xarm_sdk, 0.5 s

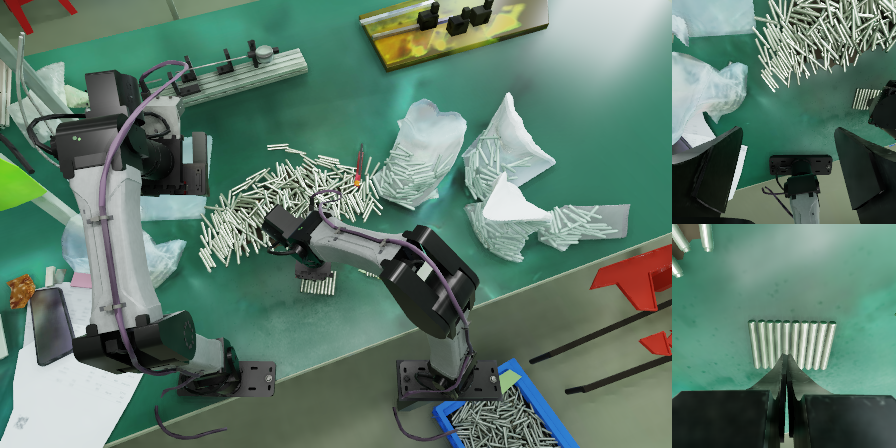R 220 51 33, 26 -1 -97, -9 -100 -1, 0. L 280 274 310, 48 -1 -88, -1 -100 1, 87. Camera -105 -15 913, 46 2 -89, 1 -100 -2
right.set_servo_cartesian([219.8, 50.5, 32.7, -179.3, -15.0, -5.2])
right.set_gripper_position(0)
left.set_servo_cartesian([279.7, 273.8, 309.8, 179.5, -28.4, -0.5])
left.set_gripper_position(850)

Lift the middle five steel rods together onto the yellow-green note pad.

right.set_servo_cartesian([216.7, 47.7, 23.2, -180.7, -14.3, -4.8])
left.set_servo_cartesian([279.5, 273.7, 309.9, 179.5, -28.4, -0.5])
